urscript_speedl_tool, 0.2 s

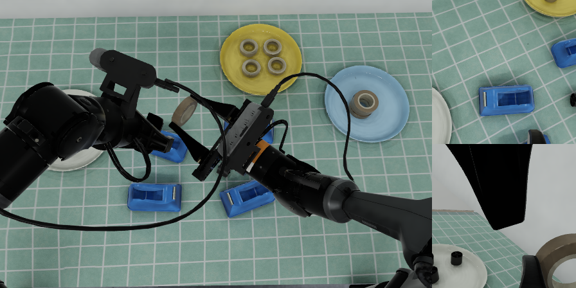R -26 632 289, -80 -1 60, 58 -29 76, 50. L -94 605 265, 25 87 43, 91 -5 -42, 43. Camera 858, 3 93 36, 100 -3 0

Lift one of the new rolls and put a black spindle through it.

speedl(in_tool([0.015, 0.067, -0.064, -0.08, -0.05, 0.03]), a=5) # right
rq_move(142) # right
speedl(in_tool([-0.006, 0.008, 0.025, -0.02, -0.09, -0.22]), a=5) # left
rq_move(144) # left
